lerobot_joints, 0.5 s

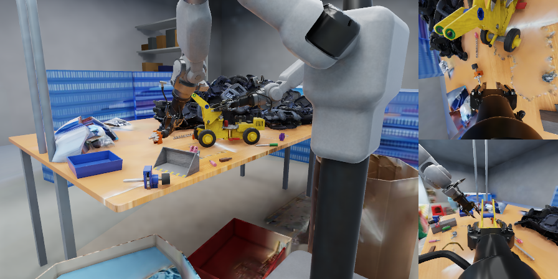R joints 44 40 -108 106 87 25 -2, 552 -13 153, 55 80 -23, 83 -56 1, 73. L joints 111 60 -55 -104 -55 22 5, 603 187 83, 58 -9 -81, -80 14 -58, 34. Camera -249 853 295, 67 -71 -23, -73 -68 0
{"right_j1.pos": 44.4, "right_j2.pos": 39.7, "right_j3.pos": -108.5, "right_j4.pos": 106.4, "right_j5.pos": 87.4, "right_j6.pos": 24.8, "right_j7.pos": -2.0, "right_grip.pos": 83, "left_j1.pos": 111.5, "left_j2.pos": 60.4, "left_j3.pos": -55.1, "left_j4.pos": -104.1, "left_j5.pos": -55.5, "left_j6.pos": 21.8, "left_j7.pos": 5.4, "left_grip.pos": 38}

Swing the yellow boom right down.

{"right_j1.pos": 43.1, "right_j2.pos": 42.2, "right_j3.pos": -107.4, "right_j4.pos": 104.7, "right_j5.pos": 88.2, "right_j6.pos": 25.0, "right_j7.pos": -1.4, "right_grip.pos": 84, "left_j1.pos": 111.5, "left_j2.pos": 60.4, "left_j3.pos": -55.1, "left_j4.pos": -104.1, "left_j5.pos": -55.5, "left_j6.pos": 21.8, "left_j7.pos": 5.4, "left_grip.pos": 39}
